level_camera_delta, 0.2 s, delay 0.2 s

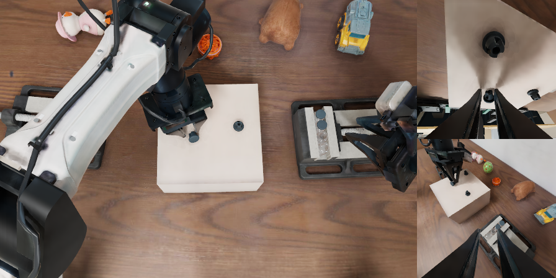R 218 508 156, -60 62 51, 65 0 76, 27. L -38 593 185, 18 96 -23, 93 -8 37, 21. Camera 712, -1 96 27, 100 1 0

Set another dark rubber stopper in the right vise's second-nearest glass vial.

R500500500500500500501 L500500500500500500490
